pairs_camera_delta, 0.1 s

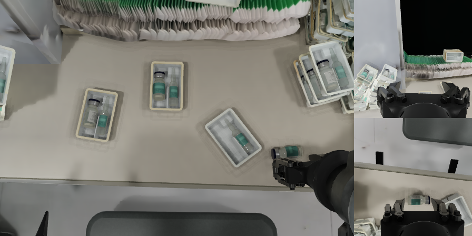R 203 72 674, -3 -7 100, -99 11 -2, 60. L -205 113 481, 17 -85 51, 98 17 -5, 89. Camera 714, -1 -23 -97

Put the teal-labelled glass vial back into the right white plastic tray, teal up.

R: position x=-3 y=-14 z=-2 rotation rx=-7.6 ry=+1.1 rz=-0.2 grip=-1
